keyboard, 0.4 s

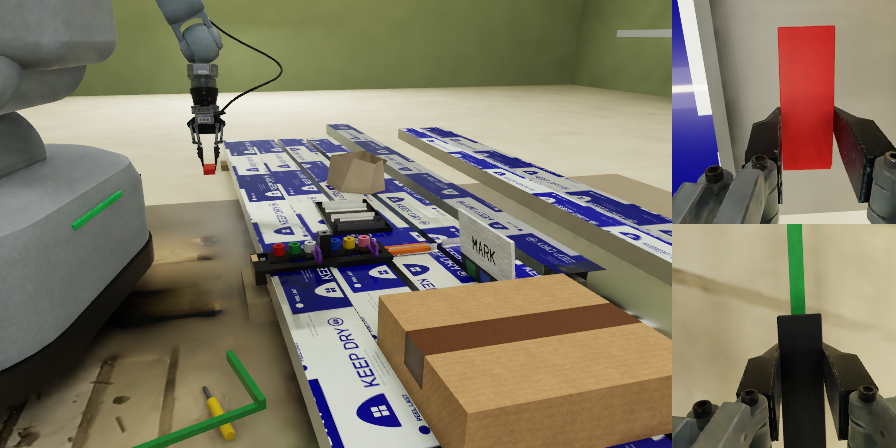R -380 374 291, 23 96 14, 51 0 -86, 22. L -319 306 1274, 4 98 -20, -98 0 -20, 28. Camera 448, 0 34 94, 100 0 0

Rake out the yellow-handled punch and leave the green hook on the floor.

R> d4 f16 s51 x22 L> x13
